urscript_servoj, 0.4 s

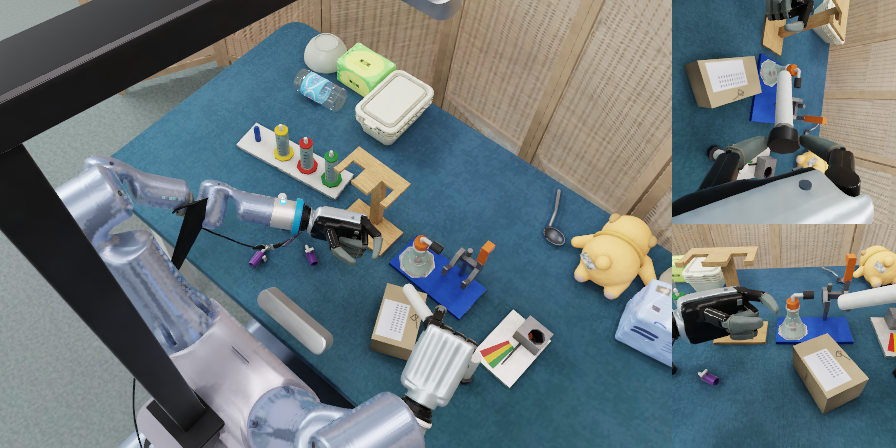R joints -18 -102 13 -101 51 -80 145, 272 -170 240, 68 37 -63, 63 13 76, 31, tips 3 72 131, 5 126 139, -7 87 84, -25 86 81, -44 91 80. L joints -17 -106 -46 -71 -5 -33 57, 318 17 168, -41 -90 13, 89 -43 -18, 33, tips -1 66 136, 1 122 144, 11 83 87, 29 84 82, 48 90 80. Camera -112 -302 1196, 38 34 -86, 67 -74 0
servoj([-0.3149, -1.7777, 0.2249, -1.7554, 0.8843, -1.3878, 2.5333]) # right
rq_move(176) # right
set_thumb([0.003, 0.072, 0.131]) # right
set_index([0.005, 0.126, 0.139]) # right
set_middle([-0.007, 0.087, 0.084]) # right
set_ring([-0.025, 0.086, 0.081]) # right
set_little([-0.044, 0.091, 0.080]) # right
servoj([-0.3028, -1.8449, -0.8027, -1.2434, -0.0954, -0.5738, 1.0021]) # left
rq_move(169) # left
set_thumb([-0.001, 0.066, 0.136]) # left
set_index([0.001, 0.122, 0.144]) # left
set_middle([0.011, 0.083, 0.087]) # left
set_ring([0.029, 0.084, 0.082]) # left
set_little([0.048, 0.090, 0.080]) # left

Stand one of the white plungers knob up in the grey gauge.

servoj([-0.2545, -1.5587, 0.3466, -1.9341, 1.0299, -1.1752, 2.4455]) # right
rq_move(255) # right
servoj([-0.0042, -1.8159, -0.8293, -1.3901, -0.0191, -0.5686, 1.2158]) # left
rq_move(147) # left
